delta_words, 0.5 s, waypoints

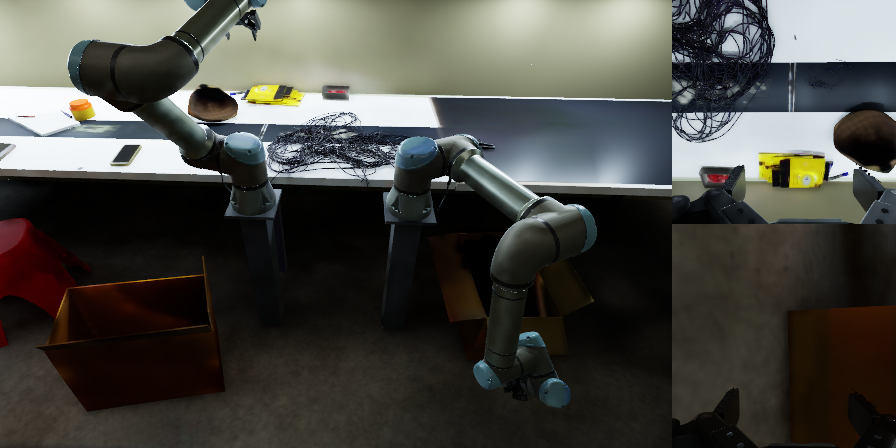R 601 1264 716, 3 77 64, 4 -64 76, 88. L -321 375 1440, 3 87 50, -100 1 6, 87. Camera 1419, 0 64 77, 100 0 0

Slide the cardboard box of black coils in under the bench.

R right 1 away 13 L right 0
